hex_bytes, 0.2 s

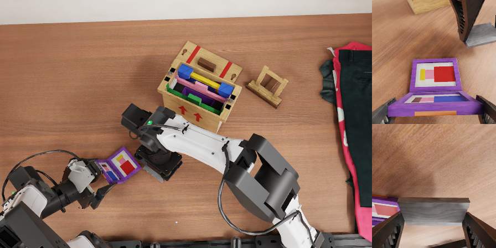R -81 847 192, -15 97 -20, 80 0 -59, 65. L -224 840 177, 62 56 55, 66 1 -75, 84. Camera 896, 0 93 36, 100 0 0

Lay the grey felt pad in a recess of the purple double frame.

76F6A38188408078AEBDB800800800800800800888
